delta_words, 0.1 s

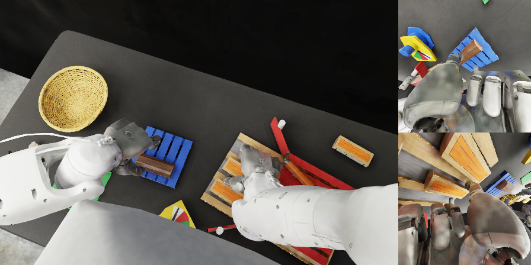R 96 813 214, -22 97 11, -56 -3 -83, 50, tips -49 -67 197, -47 -128 196, -21 -78 98, -2 -81 93, 17 -87 81. L -132 768 232, 1 100 -1, 35 0 94, 45, tips -49 72 198, -47 126 196, -19 78 100, 0 81 94, 19 84 83. Camera 842, 0 93 36, 100 0 0

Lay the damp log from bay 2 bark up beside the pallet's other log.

R down 3 near 1 tipaway 0 open 3t500499500i500501500 L right 0 open 3t500500500i500500500
